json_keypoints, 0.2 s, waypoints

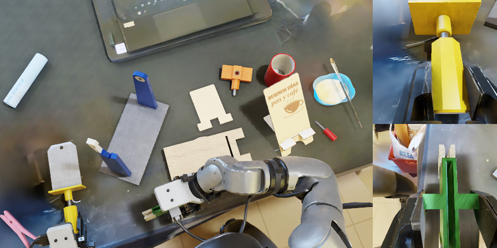R 207 19 66, 6 66 -75, 99 -11 -1, 44. L 293 213 25, 85 -27 -46, -29 -96 1, 26. Camera 96 35 979, 26 -15 -95, -49 -87 0
{"right": {"points": [199.2, -60.6, 155.0, 175.1, 22.4, 65.9, 238.6, 15.5, 65.2]}, "left": {"points": [191.0, 245.1, 80.2, 286.1, 191.3, 25.7, 299.7, 235.2, 25.3]}}

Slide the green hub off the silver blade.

{"right": {"points": [199.9, -58.6, 148.2, 198.8, 22.7, 59.4, 218.7, 20.6, 59.5]}, "left": {"points": [193.5, 245.2, 73.6, 292.9, 202.7, 20.4, 299.0, 221.8, 20.5]}}
